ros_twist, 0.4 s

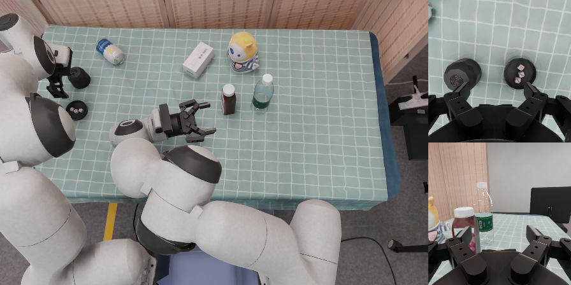R 445 -51 136, 15 -99 1, -99 -15 0, 85. L 620 461 107, -1 -1 -100, -100 2 1, 85. Camera 39 -48 1071, 32 -1 -95, -6 -100 -1

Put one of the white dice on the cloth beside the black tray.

right_twist: {linear: {x: -0.003, y: -0.002, z: -0.003}, angular: {x: 0.01, y: 0.00, z: -0.01}}
right_gripper: {position: 0.085}
left_twist: {linear: {x: -0.115, y: 0.002, z: -0.012}, angular: {x: 0.00, y: 0.00, z: 0.00}}
left_gripper: {position: 0.085}
